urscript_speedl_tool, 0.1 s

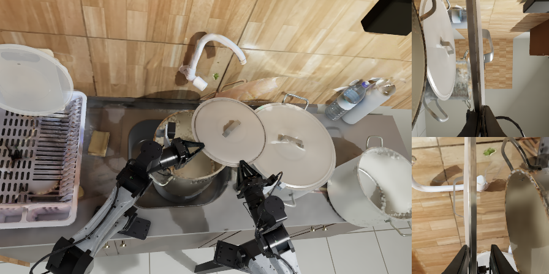R 314 873 348, -27 11 96, -2 99 -12, 18. L 174 861 397, 90 2 44, 1 -100 2, 3. Camera 1161, 20 88 44, 98 -22 0

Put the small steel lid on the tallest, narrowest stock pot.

speedl(in_tool([0.000, 0.014, 0.003, -0.04, -0.02, 0.00]), a=5) # right
rq_move(255) # right
speedl(in_tool([-0.002, 0.007, 0.000, -0.02, 0.00, 0.03]), a=5) # left
rq_move(255) # left
